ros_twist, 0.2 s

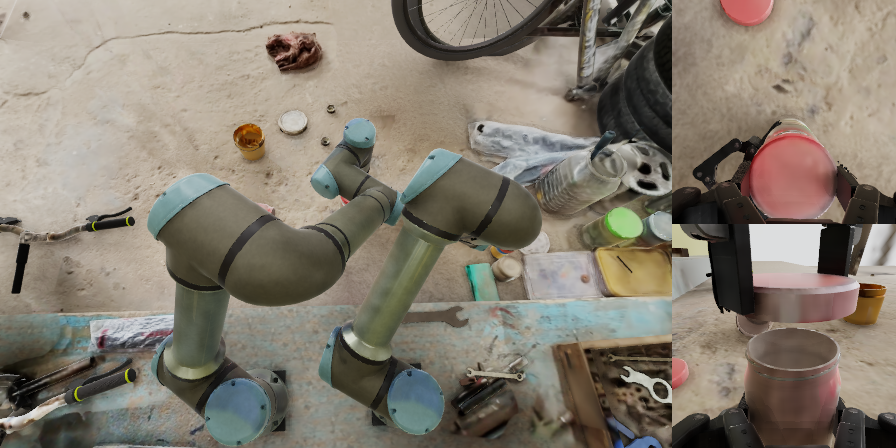R 570 -96 62, 17 93 -34, 98 -18 0, 59. L 569 -99 156, 0 0 -100, 86 51 0, 69. Camera 73 -5 1132, 38 -4 -93, -5 -100 2

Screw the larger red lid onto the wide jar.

right_twist: {linear: {x: 0.000, y: 0.000, z: 0.000}, angular: {x: 0.00, y: 0.00, z: 0.00}}
right_gripper: {position: 0.043}
left_twist: {linear: {x: 0.000, y: 0.000, z: -0.003}, angular: {x: 0.00, y: 0.00, z: 0.00}}
left_gripper: {position: 0.053}
